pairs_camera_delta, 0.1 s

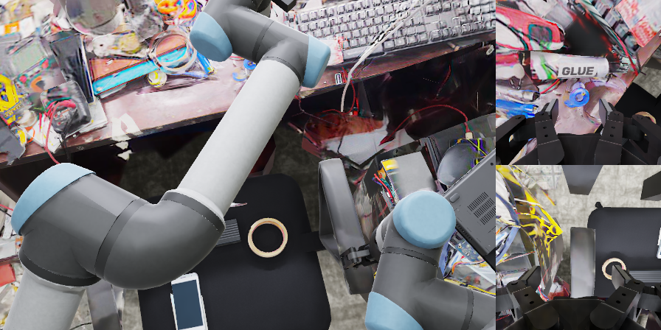R 230 163 1023, 0 33 94, -98 20 -7, 85. L 5 -236 1213, 0 33 94, 73 65 -23, 50. Camera 1157, 0 -33 -94

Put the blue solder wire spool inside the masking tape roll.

R: position x=+0 y=+0 z=+0 grip=+1 | L: position x=+0 y=+7 z=+18 rotation rx=-0.4 ry=-0.2 rz=+0.0 grip=+1
